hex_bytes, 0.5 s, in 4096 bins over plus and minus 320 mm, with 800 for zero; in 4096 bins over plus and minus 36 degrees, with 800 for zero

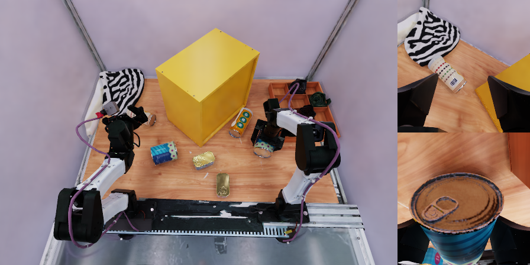R 289 915 471, 7 99 15, 92 0 -40, 84. L -299 737 539, -20 7 98, 89 -40 21, 89. Camera 939, -2 86 51, 100 2 0

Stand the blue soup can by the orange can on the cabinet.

82F7FB6C97F57ED7EA3BB800800800800800800000
